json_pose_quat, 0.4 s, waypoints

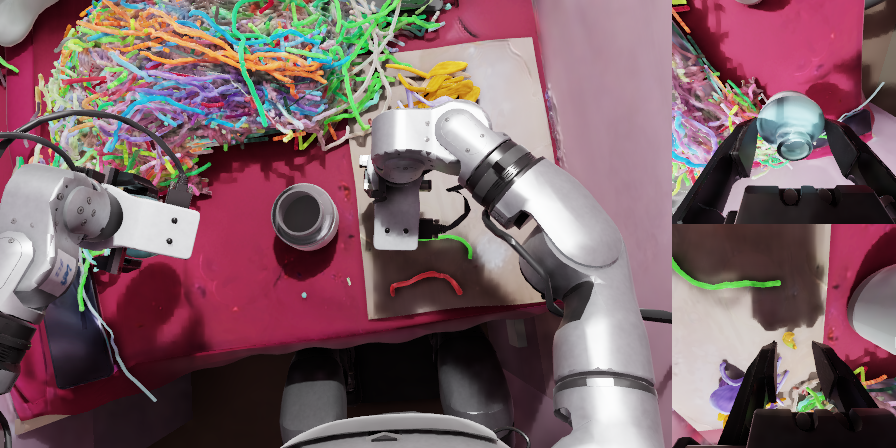R 287 -32 39, -7 8 -99, 12 99 7, 35. L 258 247 138, 1 1 -100, -95 30 0, 68. Camera 156 -17 718, 14 8 -99, -10 -99 -10
{"right": {"position": [0.287, -0.032, 0.039], "rotation": [0.035, -0.057, -0.997, -0.038], "gripper": 0.035}, "left": {"position": [0.258, 0.247, 0.138], "rotation": [0.006, -0.591, 0.806, 0.003], "gripper": 0.068}}

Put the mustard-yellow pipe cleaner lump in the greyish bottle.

{"right": {"position": [0.294, -0.040, 0.044], "rotation": [0.004, -0.014, -1.000, 0.004], "gripper": 0.034}, "left": {"position": [0.253, 0.257, 0.133], "rotation": [-0.002, -0.594, 0.804, 0.008], "gripper": 0.055}}
